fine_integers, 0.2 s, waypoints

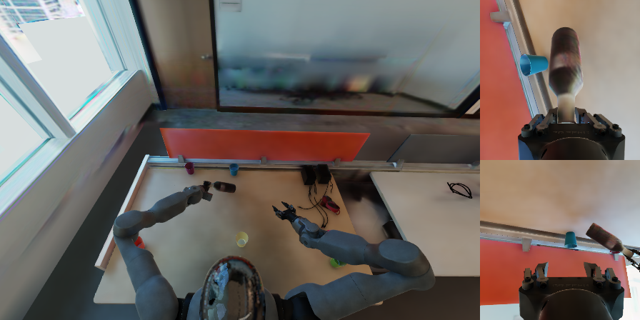R 518 -245 287, 80 37 -47, -42 91 1, 61. L 730 183 166, 71 -18 -68, -62 31 -73, 29. Camera -58 -3 1307, 67 -1 -74, 1 -100 3
51818,-24464,28662,-4344,20243,2779,6105,72976,18298,16567,-13717,20574,-8030,2896

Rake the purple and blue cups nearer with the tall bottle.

51792,-24482,28672,-4361,20244,2792,6188,74628,20852,15768,-16241,18675,-8463,0
